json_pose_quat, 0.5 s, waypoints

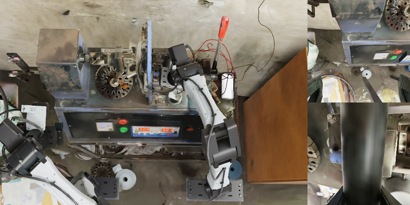R 390 -41 100, 16 35 -92, -2 -93 -36, 33. L 188 329 274, 56 -2 -83, 0 -100 2, 83. Camera 6 -4 1342, 24 0 -97, 2 -100 0
{"right": {"position": [0.390, -0.041, 0.100], "rotation": [0.183, -0.980, 0.025, -0.076], "gripper": 0.033}, "left": {"position": [0.188, 0.329, 0.274], "rotation": [0.009, 0.957, 0.003, 0.290], "gripper": 0.083}}

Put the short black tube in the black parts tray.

{"right": {"position": [0.364, -0.061, 0.135], "rotation": [0.195, -0.977, 0.011, -0.083], "gripper": 0.000}, "left": {"gripper": 0.084}}
